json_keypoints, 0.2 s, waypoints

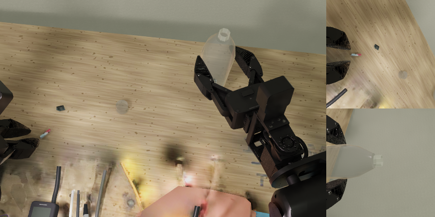R 627 -154 128, 92 34 -18, 34 -94 0, 66. L 485 209 41, 41 -40 -82, -73 -68 -3, 21. Camera 157 1 866, 43 -6 -90, -2 -100 6
{"right": {"points": [516.3, -194.2, 149.2, 612.6, -113.7, 127.5, 641.9, -194.0, 127.9]}, "left": {"points": [435.3, 257.5, 139.0, 469.5, 195.1, 40.2, 499.7, 223.5, 41.4]}}

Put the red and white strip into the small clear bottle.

{"right": {"points": [516.6, -194.0, 149.2, 615.3, -120.0, 127.3, 639.9, -187.6, 127.8]}, "left": {"points": [437.8, 255.0, 132.4, 472.6, 192.2, 34.1, 501.3, 221.6, 34.1]}}
